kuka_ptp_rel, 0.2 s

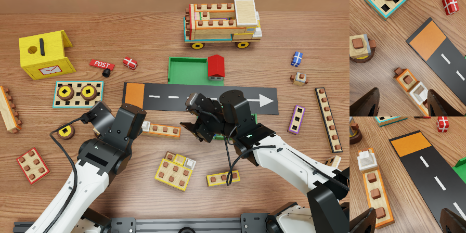R joints 28 86 37 9 -25 -20, 307 -11 110, 43 69 -58, 86 -52 2, 62. L joints -27 65 43 -38 -23 -66, 272 181 144, 59 13 -80, 60 -74 32, 48. Camera 18 44 908, 34 -2 -94, -3 -100 1

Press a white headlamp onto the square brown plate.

R: PTP_REL {A1 0.89, A2 3.51, A3 1.54, A4 -1.09, A5 -1.33, A6 -2.75}
R: GRIP(61.1)
L: PTP_REL {A1 0.63, A2 2.83, A3 2.68, A4 -2.19, A5 2.12, A6 -2.72}
L: GRIP(47.6)
